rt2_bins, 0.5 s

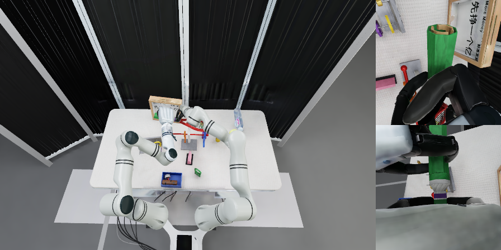R 524 57 282, -22 74 -64, 95 3 -30, 19, tips -14 99 104, -32 119 134, -29 87 77, -41 86 60, -60 81 54. L 525 116 299, 41 -3 -91, 91 -9 41, 31, tips 17 94 113, 42 119 139, 36 84 80, 49 85 63, 64 81 53. Camera -173 -37 1255, 56 2 -83, 3 -100 -1

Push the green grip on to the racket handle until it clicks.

0 128 129 129 128 128 128 255 128 128 128 128 128 128 128 128 128 128 128 128 128 128 128 129 130 129 128 128 129 129 129 126 131 128 133 129 128 128 128 128 128 128 128 128 128
